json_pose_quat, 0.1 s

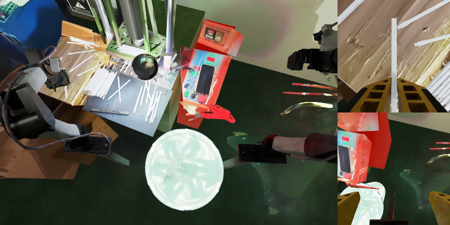R 269 -445 302, 47 1 -88, -1 -100 -1, 94. L 288 548 70, 40 16 -90, 35 -94 -1, 6. Camera -146 20 838, 36 2 -93, 5 -100 0
{"right": {"position": [0.269, -0.445, 0.302], "rotation": [0.006, -0.970, 0.007, -0.244], "gripper": 0.094}, "left": {"position": [0.288, 0.548, 0.070], "rotation": [0.044, -0.960, -0.173, -0.215], "gripper": 0.006}}

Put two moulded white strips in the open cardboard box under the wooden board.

{"left": {"position": [0.294, 0.562, 0.086], "rotation": [0.036, -0.960, -0.148, -0.234], "gripper": 0.000}}
